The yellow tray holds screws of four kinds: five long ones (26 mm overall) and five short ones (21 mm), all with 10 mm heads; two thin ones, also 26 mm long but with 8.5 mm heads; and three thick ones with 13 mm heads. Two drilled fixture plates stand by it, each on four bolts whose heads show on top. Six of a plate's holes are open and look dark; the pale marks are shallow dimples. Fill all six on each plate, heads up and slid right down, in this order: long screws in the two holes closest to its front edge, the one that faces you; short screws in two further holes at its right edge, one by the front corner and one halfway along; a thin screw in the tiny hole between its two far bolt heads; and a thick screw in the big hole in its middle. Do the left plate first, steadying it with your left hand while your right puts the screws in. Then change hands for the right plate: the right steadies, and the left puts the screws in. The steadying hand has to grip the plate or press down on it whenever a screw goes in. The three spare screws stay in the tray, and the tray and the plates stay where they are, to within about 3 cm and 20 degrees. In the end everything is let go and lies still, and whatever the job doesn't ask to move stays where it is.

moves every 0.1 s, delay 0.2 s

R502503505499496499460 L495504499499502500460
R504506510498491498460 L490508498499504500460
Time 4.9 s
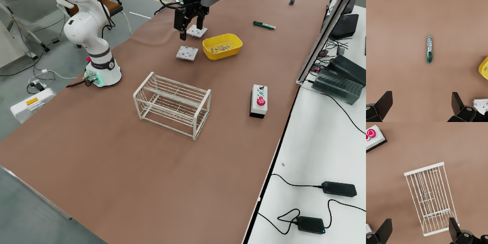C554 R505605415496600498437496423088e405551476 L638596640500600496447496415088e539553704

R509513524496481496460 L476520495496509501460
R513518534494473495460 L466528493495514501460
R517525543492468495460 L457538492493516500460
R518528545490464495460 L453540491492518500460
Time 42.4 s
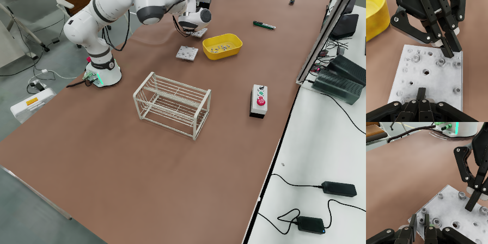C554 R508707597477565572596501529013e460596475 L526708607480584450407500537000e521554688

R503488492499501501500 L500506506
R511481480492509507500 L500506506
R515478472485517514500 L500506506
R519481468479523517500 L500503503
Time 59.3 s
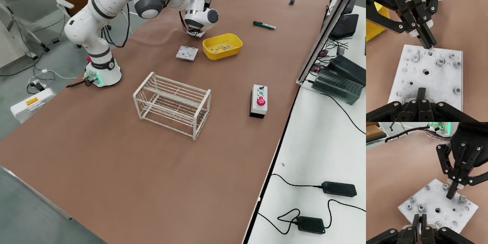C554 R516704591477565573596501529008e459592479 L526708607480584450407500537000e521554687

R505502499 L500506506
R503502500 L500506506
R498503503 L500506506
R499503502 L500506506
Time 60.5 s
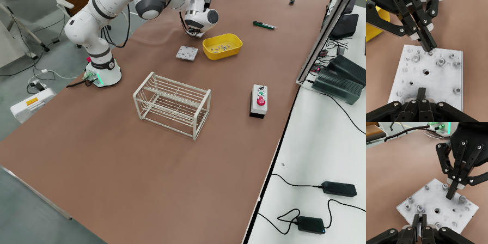C554 R517705591477565573596501529008e460593479 L526708607480584450407500537000e521554687

R499503501 L500506506
R500503500 L500506506
R500503500 L500506506
R500503500 L500506506
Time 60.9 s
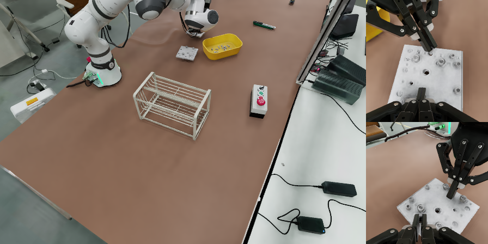C554 R516705592477565573596501529008e460594479 L526708607480584450407500537000e521554687

R500503500 L500506506
L500506506
L500506506
L500506506
L500506506
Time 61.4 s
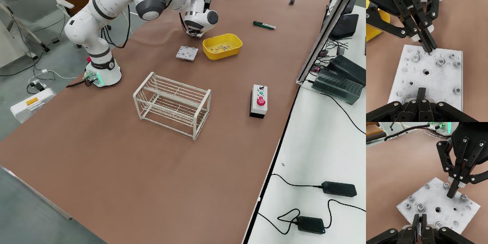C554 R516706592477565572596501529008e460594479 L526708607480584450407500537000e521554687

L500506506
L500506506
L500506506
L500506506
R500500500 L500506506
R500501500500500500514 L500506506
R500502500500500500506 L500506506
R500502500500500500505 L500506506
L500506506
R502495497499501501500 L500506506
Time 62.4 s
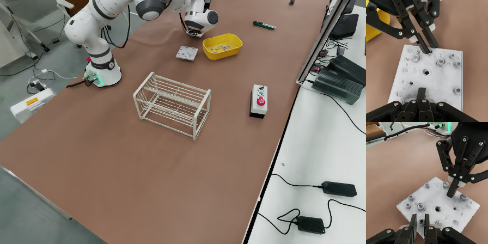C554 R516706591477565572596501529013e460594479 L526708607480584450407500537000e521554687

R505490494499502502500 L500506506
R515483487495510510500 L500506506
R523481483491519519500 L500506506
R529484483488524524500 L500503503
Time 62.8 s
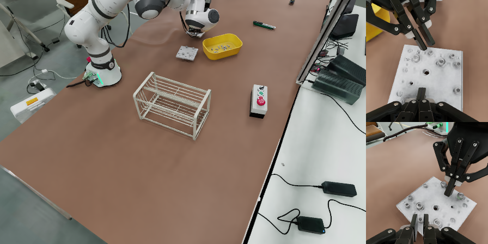C554 R519703589478566572597509521014e459592480 L526708607480584450407500537000e521554687

R528488487487528526500 L500501500
R528494488487530526500
R528494486487530526500
R528494486488530526500
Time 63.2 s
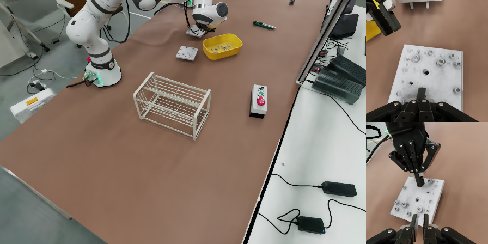C554 R532697582481571568586546476014e457588486 L526708607480585451407500537000e521554687

R529495488488531525500
R527498489488532525500
R528499490489532524500
R528500489490533523500
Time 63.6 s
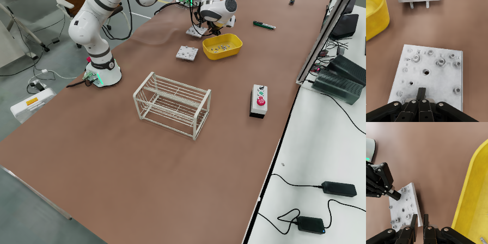C554 R543695576483576562541563434014e457589492 L526708607480585451407500537000e521554687

R529500488490533523500
R528502489490533523500
R529503490490534522500
R529506489490535521500
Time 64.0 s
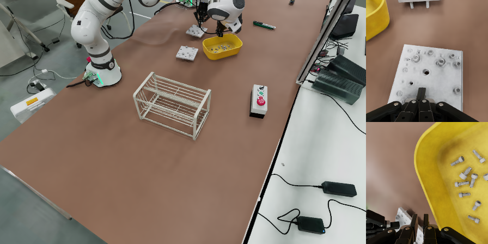C554 R555695570486581558480555419014e459594497 L526708607480585451407500537000e521554687

R529507489490535521500
R528510490492532519500
R528515491493530516500
R521520493495520511500
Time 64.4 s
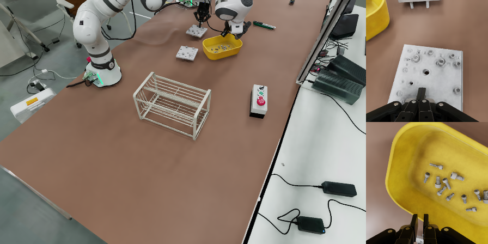C554 R567698565489585552427529438014e463604501 L526708607480585451407500537000e521554687

R515521496498511506500
R508515498499505502500
R504509499
R500501501
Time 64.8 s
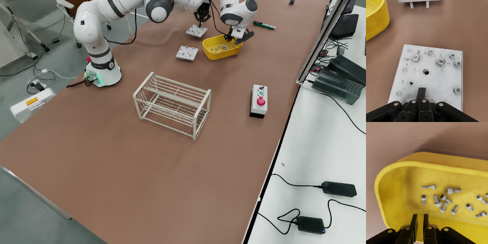C554 R573706563491586550413517454014e466616503 L526708607480585451407500537000e521554687

hold
hold
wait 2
R500506500
R499512501501499500500
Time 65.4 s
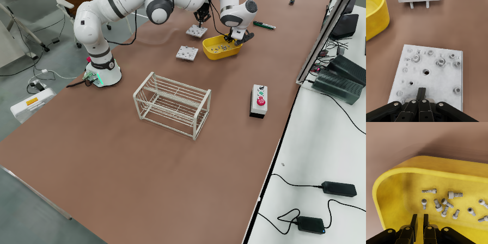C554 R573707563491587549413517454014e466618504 L526708607480585451407500537000e521554687

R499515502
R500513503
R502509502
R502508502e501516501
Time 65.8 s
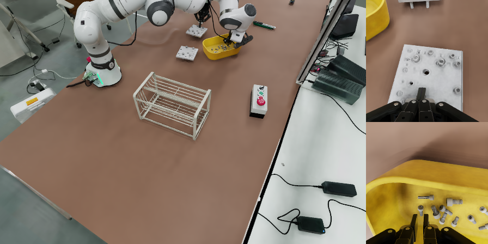C554 R573712563490586549413517453014e466621504 L526708607480585451407500537000e521554687

R503508502
R502506502
R501503501
hold
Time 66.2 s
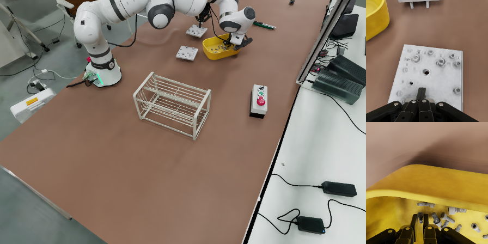C554 R573715564491586550413518453014e467624504 L526708607480585451407500537000e521554687

Re500506500
Re500506500
Re500506500
Re500506500
R500501500500499500486e500507501
R500501500500499500486e500507500
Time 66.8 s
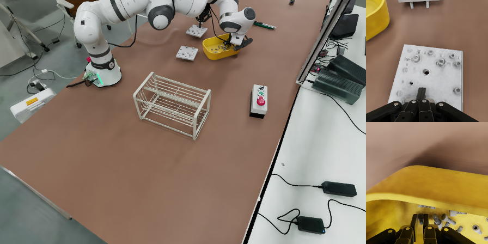C554 R573715564490586550413518453014e467625504 L526708607480585451407500537000e521554687

R501500501500500500489
R500500500500500500491
R500493500500500500491
R500486500500500500491
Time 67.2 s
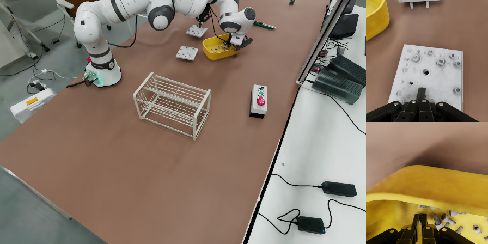C554 R574715564490586550414517453009e467625504 L526708607480585451407500537000e521554687

R495468505502492497491
R489457509504484493491
R483459514508473486491
R479469516510465481491
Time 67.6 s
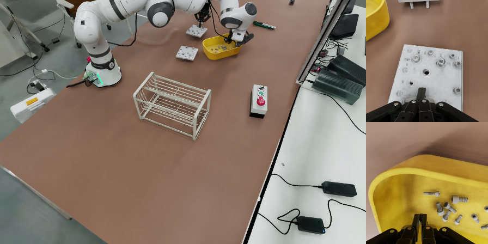C554 R572704566489585551421524444009e466618504 L526708607480585451407500537000e521554687

R480483518512463480491
R482486517513463479491
R482489517514464478491
R481490516514465477491
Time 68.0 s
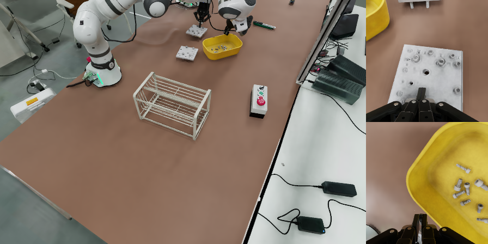C554 R564693574484580558473553420009e464607502 L526708607480585451407500537000e521554687

R481494517514466475491
R481496517515467475491
R481499517515468474491
R482499516516468474491
